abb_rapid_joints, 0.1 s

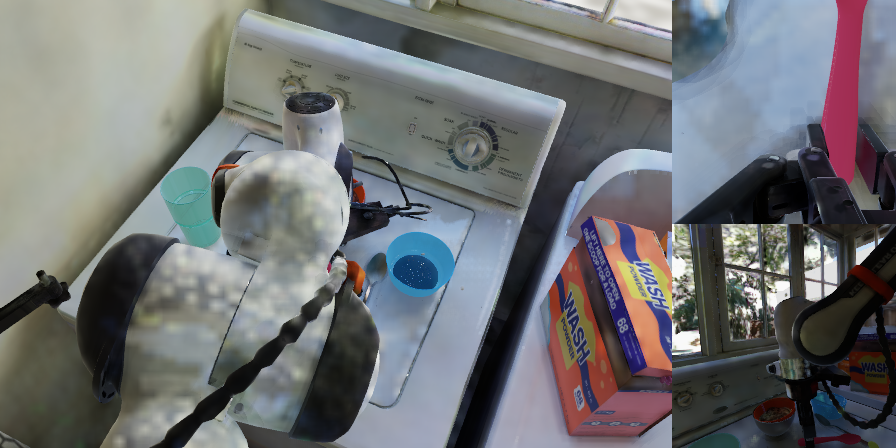R joints -6 37 21 -100 -22 130 -26, 630 137 25, -5 -7 -100, -79 61 -1, 20. Camera 112 -155 908, 54 28 -79, 46 -89 0
MoveAbsJ [-5.8,37.0,21.3,-99.9,-21.7,129.9,-26.4], vmax, fine, tool0;
g_MoveTo 19.5;

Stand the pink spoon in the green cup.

MoveAbsJ [-6.6,35.9,22.0,-100.4,-20.8,129.5,-27.3], vmax, fine, tool0;
g_MoveTo 0.3;
